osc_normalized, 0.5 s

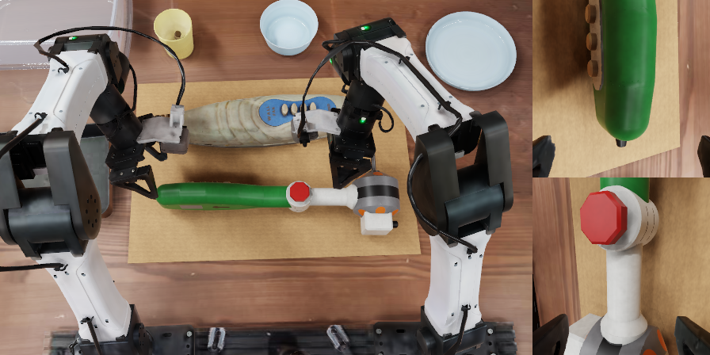R 289 -99 107, -48 22 -85, 87 -3 -49, 64. L 288 214 106, -43 -33 -84, -90 5 44, 87. Camera 14 20 917, 31 0 -95, -2 -100 -1

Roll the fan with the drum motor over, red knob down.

[-0.096, 0.038, -0.268, 0.000, 0.184, 0.036, -0.33, -0.110, -0.068, -0.290, 0.000, 0.226, 0.030, -0.81]
